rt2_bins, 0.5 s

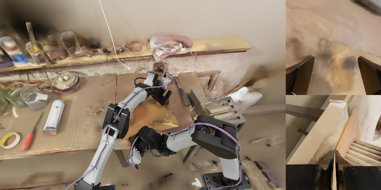R 244 123 13, 23 79 -56, 34 47 81, 3. L 496 -106 24, 27 -71 -65, -89 -45 12, 84. Camera -94 65 807, 63 -4 -78, -10 -99 -3

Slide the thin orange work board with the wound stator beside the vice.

0 122 128 128 128 130 126 244 102 113 128 129 127 108 13
